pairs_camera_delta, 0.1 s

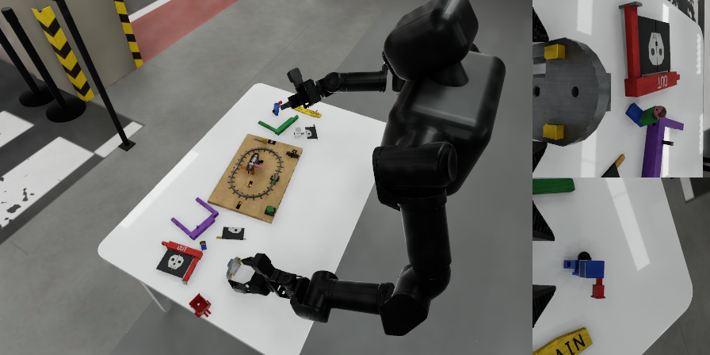R 89 -340 1542, -41 1 91, 81 -45 37, 37. L -108 322 1112, -77 0 64, 47 -68 56, 76. Camera 1082, 0 -63 -78

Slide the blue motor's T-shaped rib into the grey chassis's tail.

R: position x=-3 y=-10 z=+8 rotation rx=+0.5 ry=+0.6 rz=+0.8 grip=-1 | L: grip=-41
